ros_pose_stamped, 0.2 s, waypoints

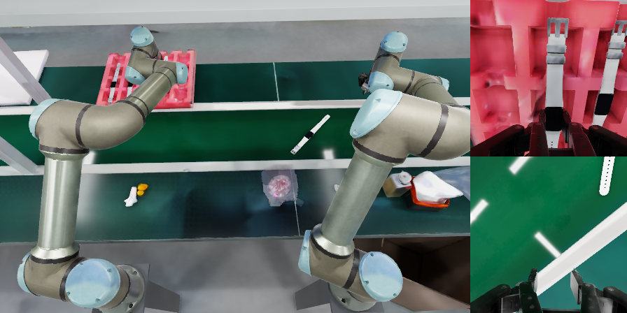R 719 -580 123, 17 -17 -97, 70 72 0, 45. L 904 325 77, 34 1 -94, -2 100 0, 23. Camera -99 -4 1026, 51 0 -86, -2 -100 -1
right_pose: {position: {x: 0.7189, y: -0.5797, z: 0.1227}, orientation: {x: 0.372, y: 0.920, z: -0.048, w: 0.113}}
right_gripper: {position: 0.0451}
left_pose: {position: {x: 0.9038, y: 0.3247, z: 0.0769}, orientation: {x: -0.011, y: 0.985, z: 0.002, w: 0.171}}
left_gripper: {position: 0.0227}

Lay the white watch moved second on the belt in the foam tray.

right_pose: {position: {x: 0.7190, y: -0.5798, z: 0.1230}, orientation: {x: 0.372, y: 0.920, z: -0.048, w: 0.113}}
right_gripper: {position: 0.0446}
left_pose: {position: {x: 0.9030, y: 0.3244, z: 0.0646}, orientation: {x: -0.012, y: 0.985, z: 0.002, w: 0.170}}
left_gripper: {position: 0.0000}
